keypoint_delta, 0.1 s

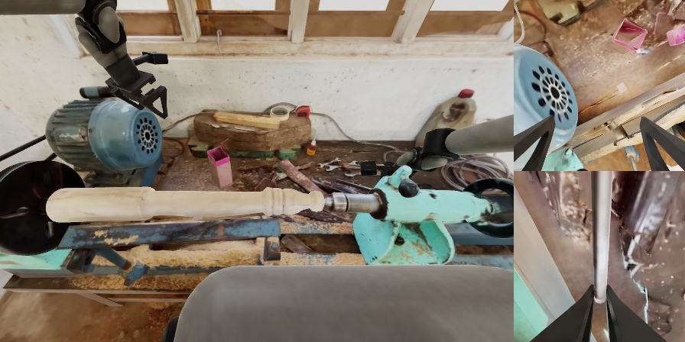R 424 516 403, -2 100 7, 30 -6 95, 13. L -279 258 477, 12 97 21, 87 0 -50, 89. Base. Camera 637, 0 72 70, 100 0 0

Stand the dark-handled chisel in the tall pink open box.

R481453497498498529484497506 L500500500500499500499500500 B500500500
